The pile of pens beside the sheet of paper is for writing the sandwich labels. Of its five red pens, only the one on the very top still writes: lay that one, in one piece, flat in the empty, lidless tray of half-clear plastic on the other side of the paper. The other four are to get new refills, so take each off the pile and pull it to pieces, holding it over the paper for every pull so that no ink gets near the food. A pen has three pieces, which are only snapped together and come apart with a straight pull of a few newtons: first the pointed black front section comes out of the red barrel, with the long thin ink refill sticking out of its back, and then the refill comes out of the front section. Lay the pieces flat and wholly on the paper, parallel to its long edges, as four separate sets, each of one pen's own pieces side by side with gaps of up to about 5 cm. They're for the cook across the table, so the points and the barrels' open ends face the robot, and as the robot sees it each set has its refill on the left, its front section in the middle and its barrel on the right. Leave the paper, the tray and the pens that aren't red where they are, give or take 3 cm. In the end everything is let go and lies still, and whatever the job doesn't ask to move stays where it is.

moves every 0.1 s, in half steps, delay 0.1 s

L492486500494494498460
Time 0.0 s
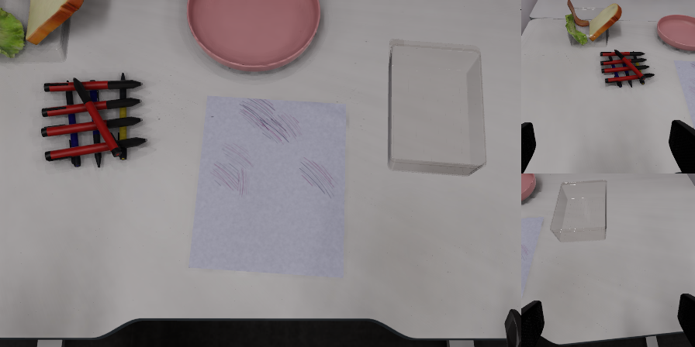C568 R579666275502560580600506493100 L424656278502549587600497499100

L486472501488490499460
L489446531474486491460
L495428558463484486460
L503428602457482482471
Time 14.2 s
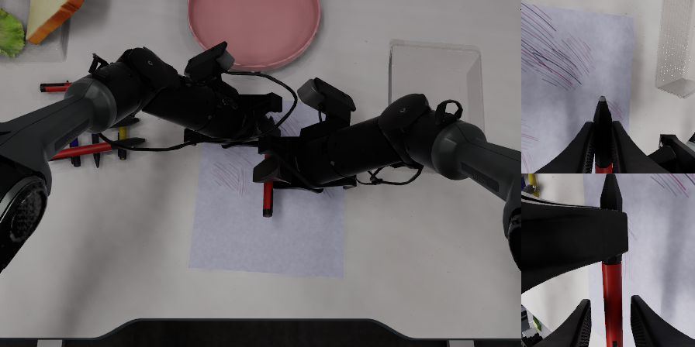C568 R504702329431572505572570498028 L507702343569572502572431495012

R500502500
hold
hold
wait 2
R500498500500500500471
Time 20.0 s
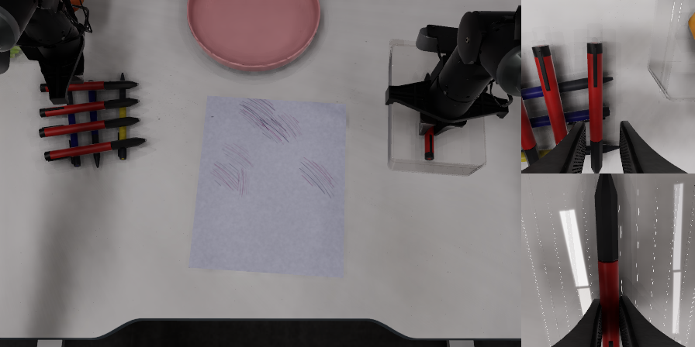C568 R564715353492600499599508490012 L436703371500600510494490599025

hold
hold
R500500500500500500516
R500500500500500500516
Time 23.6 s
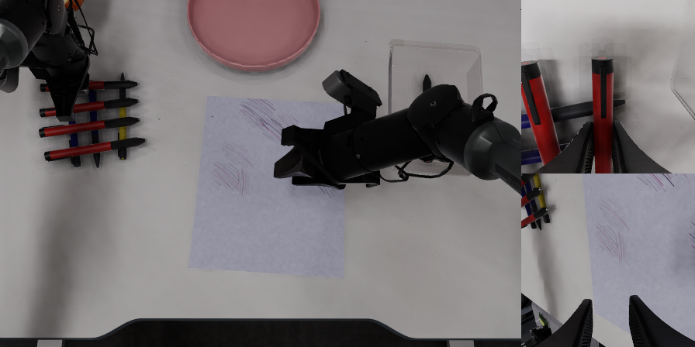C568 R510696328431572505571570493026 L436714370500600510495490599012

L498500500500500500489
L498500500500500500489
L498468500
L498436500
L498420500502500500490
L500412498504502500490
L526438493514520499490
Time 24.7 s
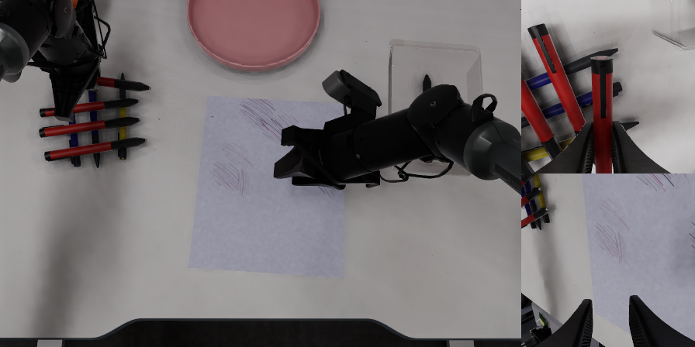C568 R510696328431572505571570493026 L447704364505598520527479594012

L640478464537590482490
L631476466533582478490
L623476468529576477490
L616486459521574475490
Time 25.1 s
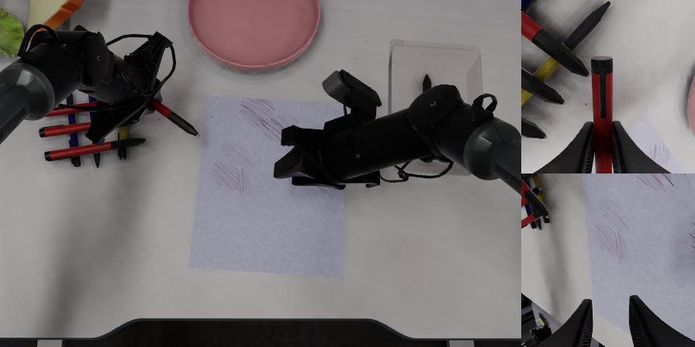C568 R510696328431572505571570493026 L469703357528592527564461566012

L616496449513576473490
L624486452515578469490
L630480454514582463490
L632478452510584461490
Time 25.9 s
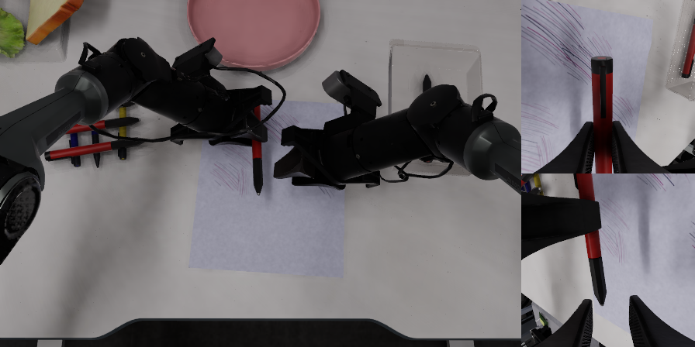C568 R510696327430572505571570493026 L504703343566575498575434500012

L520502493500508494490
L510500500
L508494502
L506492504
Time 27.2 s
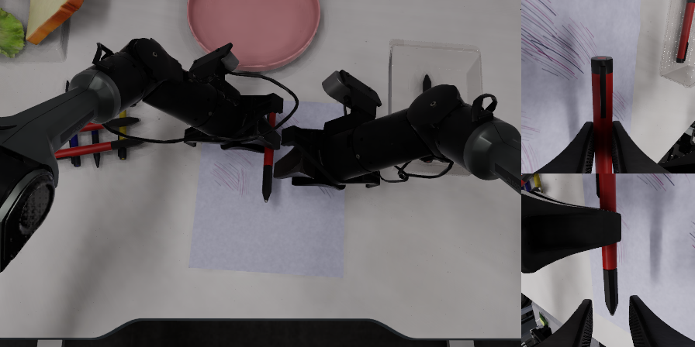C568 R510696327430572505571570493026 L507703341568573493573431496012

L502496502
L502494502
L502496502
L502496502
L502494502
L502494502
L502496502
L502496502
L502496502
L502496502
L502496502
L502496502
L502496502
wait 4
R498500500 L500500500
R496502502 L498502500
R482508509504498502500
R469514513506498502500
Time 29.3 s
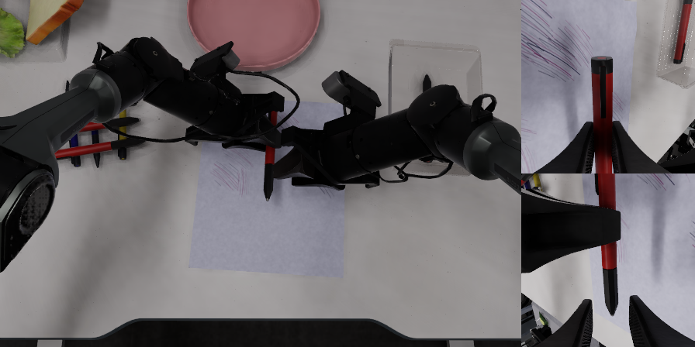C568 R510696327430572504571570493026 L508703342569572493572431496012

R465520516506500502500
R467522518506502500500
R479518515506502500500
R487512513506502500500
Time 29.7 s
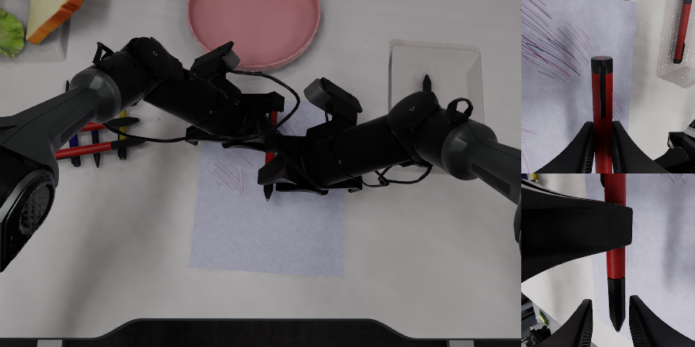C568 R504701327429571503571571494026 L508703342569572493572431496012

R494510508504502498500
R500512502
R502510502
R502508504
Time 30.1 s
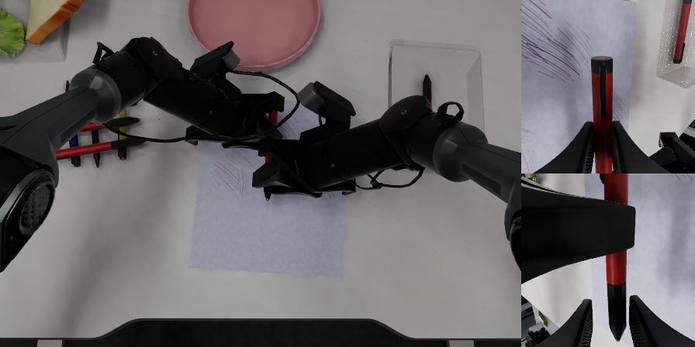C568 R504702326429571503571571495026 L508703342569572493572431496012

R502506506
R502504508
R502504508
R502504508
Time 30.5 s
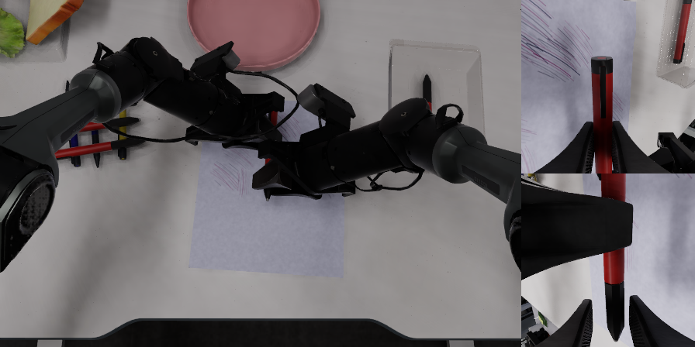C568 R503702326429571503571571495026 L508703342569572493572431496012

R502504508
R502502508
R502502506
R502500504
hold
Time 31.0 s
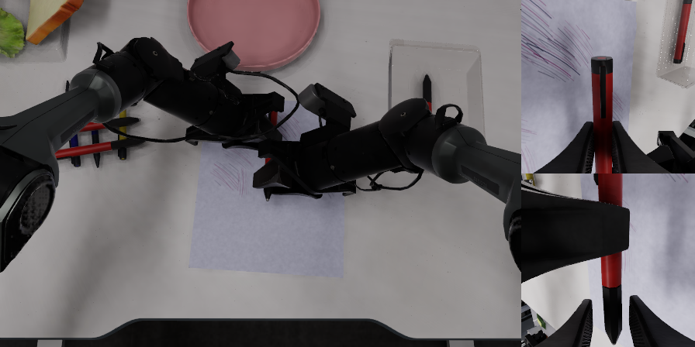C568 R504703327430571504571570495026 L508703342569572493572431496012

R500500502500500498473
R500500502500500498473
R500500502500502498487
R500498502500500500488
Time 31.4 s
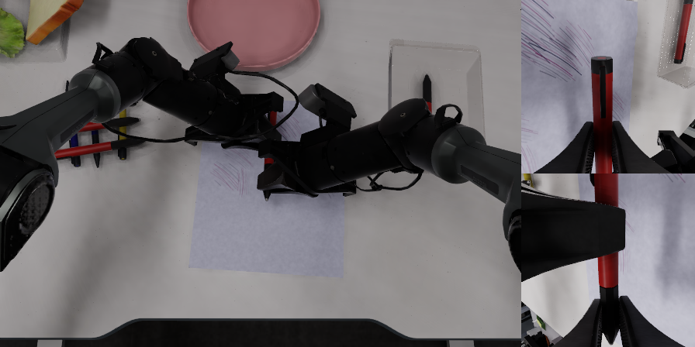C568 R504703327430572504571570494012 L507703342569572493572431496012

R500498502500500500488
R500498502500500500488
R497500480496492500490 L493478526508494498490
R496502456490482500490 L486456553516488495490
R494502446488478501490 L487454561518486495490
R491504436486476501490 L483452569520482495490
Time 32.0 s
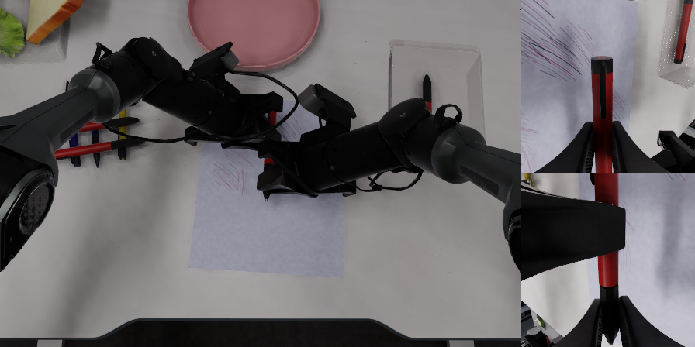C568 R504703326430571503571570495012 L507703342569572493572431496012

R491506430484476501490 L483450577524480495490
R491510432484478501490 L485450575524480497490
R495512434484482499490 L491458564520484497490
R497514436482482499490 L493466560516484495490
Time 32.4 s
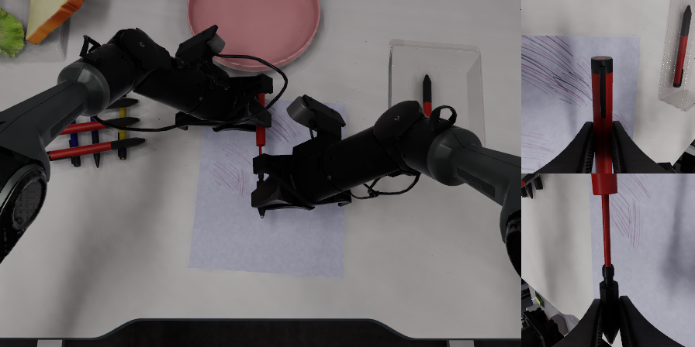C568 R502702320429570493570571499012 L504702350568573504573432497012

R496506454488492499490 L494474538510492498490
R495494474496500500490 L497484520502498500490
R500484496506512502490 L512500499492510502490
R504478508514520501490 L526512489486520505490
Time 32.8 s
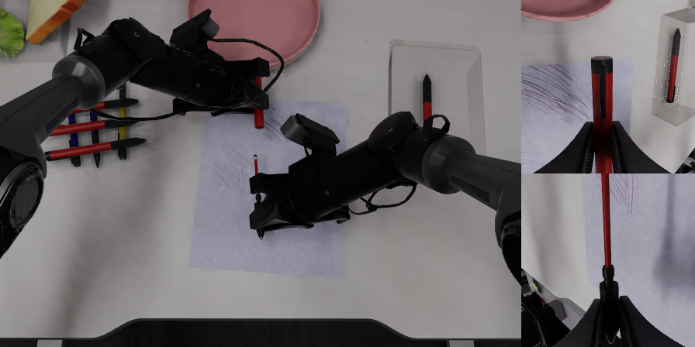C568 R501703313430570488571571498012 L504699356569572508572431497012

R508480510520524501490 L527520485480526505490
R510482508522524499490 L525522483478526505490
R508494506512516497490 L518516491486516503490
R504508504504508498490 L512510499494504500490
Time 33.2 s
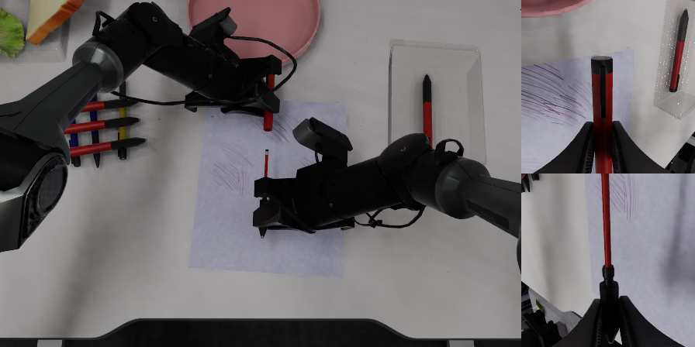C568 R503702314430571503571570495012 L508703354568573493573431497012

R502506502 L506504502
R502504500 L504500502
L504498502
L504498502
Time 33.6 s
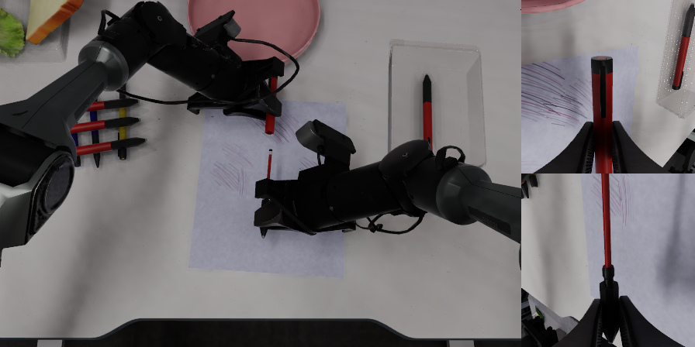C568 R503702314430571504571570495012 L508704354568573492573431497012

L504498502
L504498502
L504498502
L504498502
L504498502
L502498502
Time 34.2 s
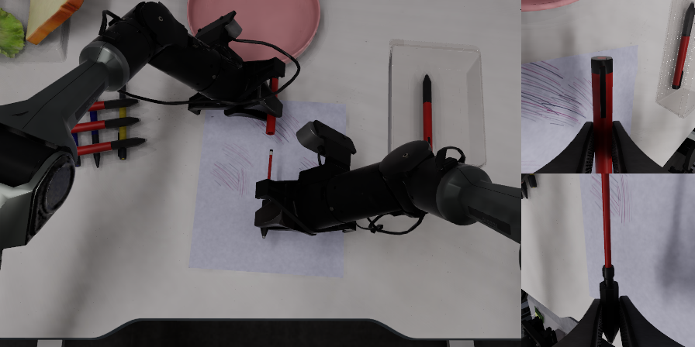C568 R503703314430571504571570495012 L508704354568573492573431497012

hold
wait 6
R514486497502498502490 L510486504508498510490
R530472493502494504490 L520474505513498519490
R561468483502494504490 L551494482514498541490
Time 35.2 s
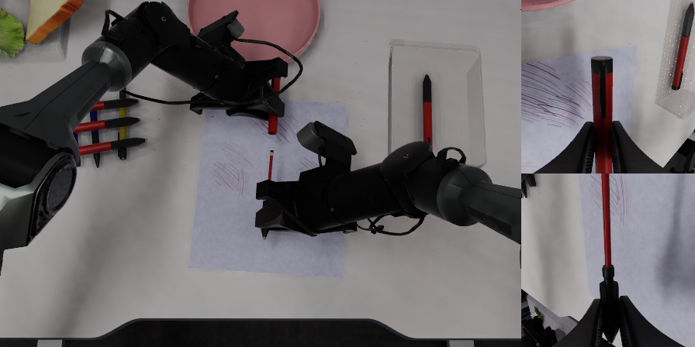C568 R504702314430571504571570495012 L509703354567574493574433496012

R587470474502494502490 L578518456511498560490
R612476463 L582532452511496564490
R624478458 L572542457511494560490
R606480461 L533554476508494542490
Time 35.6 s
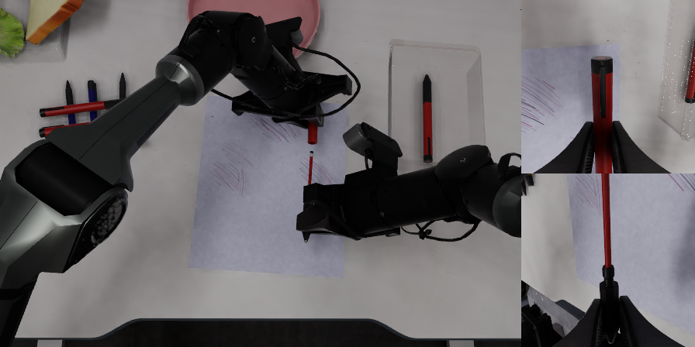C568 R522698310430571505571570495012 L526705348541591501591459491012

R585482466 L506558494505494524490
R549488474 L496546502500496510490
R523492479498494500490 L502532500500500500490
R506502492498498500490 L502520500
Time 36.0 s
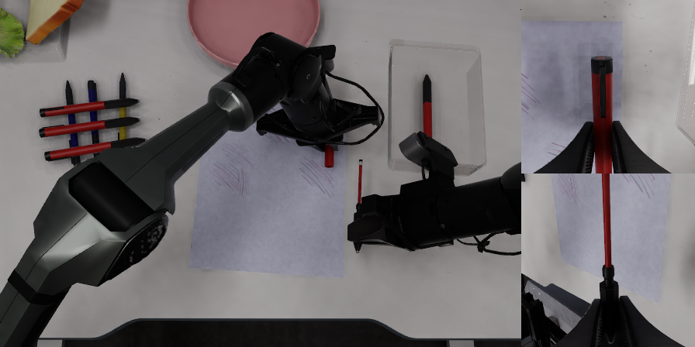C568 R532696307430571504571570496012 L528713345532595501595468493012

R498510500496502500490 L498516502
R496508500 L496512502
R498506500 L496508500
L496504502
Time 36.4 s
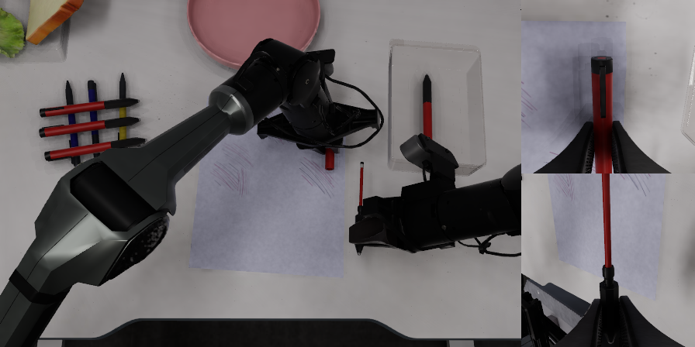C568 R532697307430571504571570495012 L529714345533594502594467492012

L494504500
L494504500
L494504500
L496504502
L496502502
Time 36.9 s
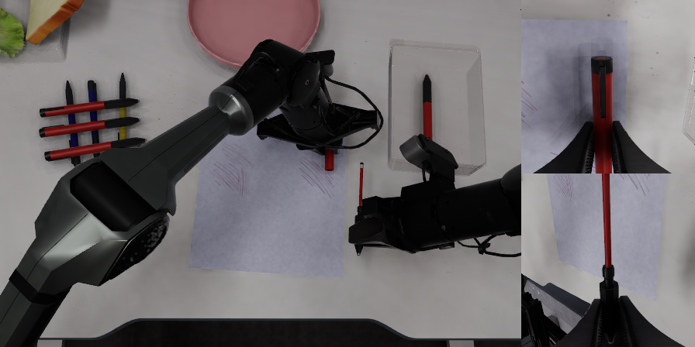C568 R532697307430571504571570495012 L528714345533594502594468492012

L496502502
L496502502
L496502502
L496502502
L496502502
L496502502
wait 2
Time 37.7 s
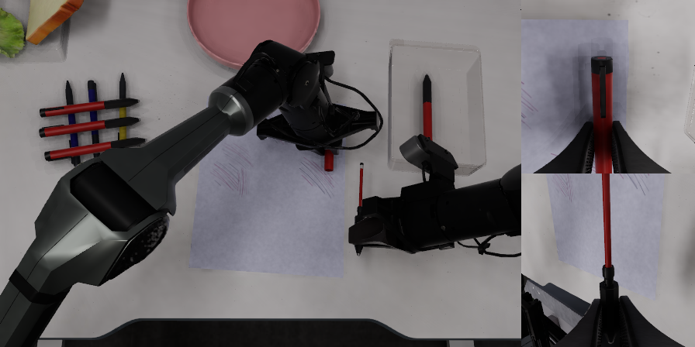C568 R532697307430571504571570495012 L528715345533595502594468492012

hold
L498500500500500502514
L498500500500500502511
L498500500498500502507
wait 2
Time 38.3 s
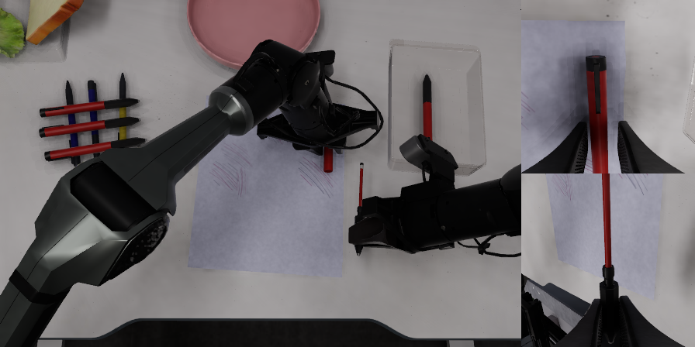C568 R532697307430571504571570495012 L529714345533594502594467492022

L496502498
L478468501498498502500
L460434504
R495494512502502500490 L448414500501496482500
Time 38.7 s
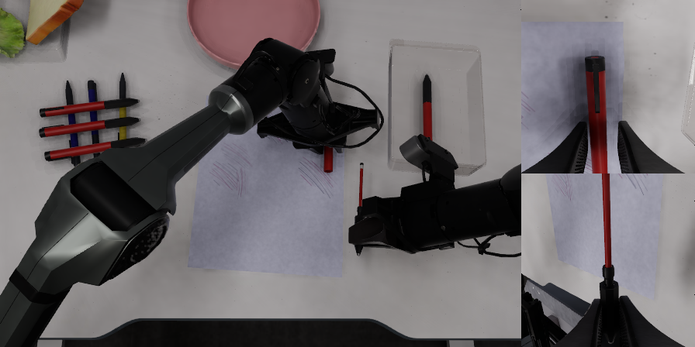C568 R532697307430571504571570495012 L528713345533594502594467492022

R491490524504504500490 L442408499504496464500
R476492535 L437418487503498444500
R466496546 L435426481503498434500
R445502559 L447440476499502442500
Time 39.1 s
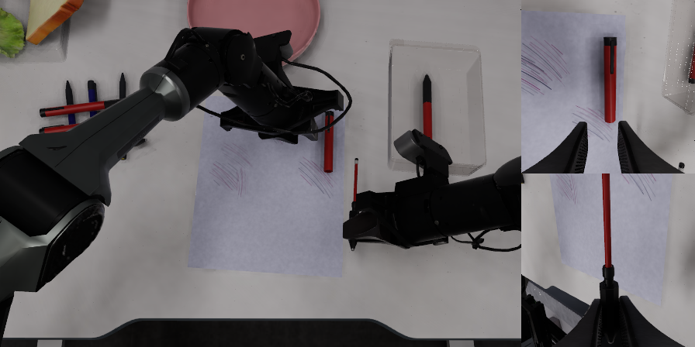C568 R529697310430571504571570495012 L515698342555584500584446494022

R431506571502504500490 L465450476498504454500
R429506571502506500490 L489482482501502474500
R433504567502506500490 L507510486502502490500
R452502552502506500490 L510516492
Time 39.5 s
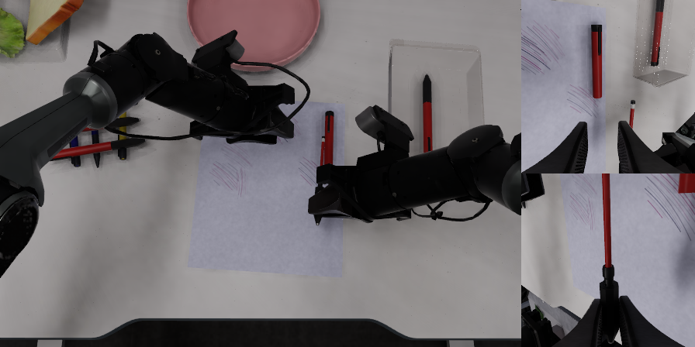C568 R519699318430571504571570494012 L510693340569572500572431495022

R468498540502506500490 L508510496
R485504517502504500490 L504508496
R494510500500500498490 L504506496
R500508500 L504506496
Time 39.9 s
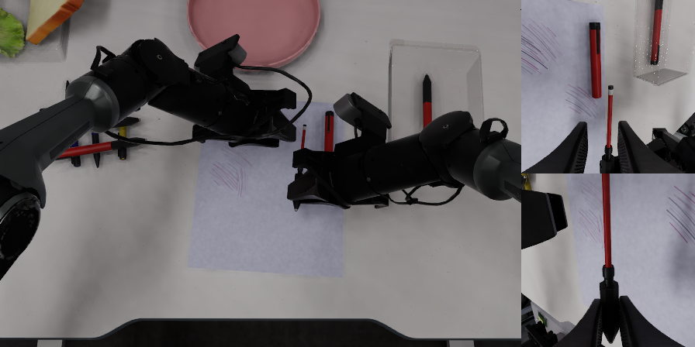C568 R513700322430571505571570492012 L511694340569572501572431494022

R502506500 L504506496
L504506496
L504506496
L504506496
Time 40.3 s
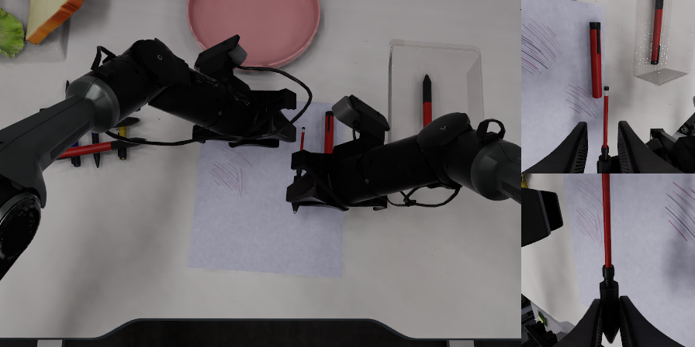C568 R513701322430571504571570492012 L511694340569572500572431494022

L502504496
L502502498
hold
hold
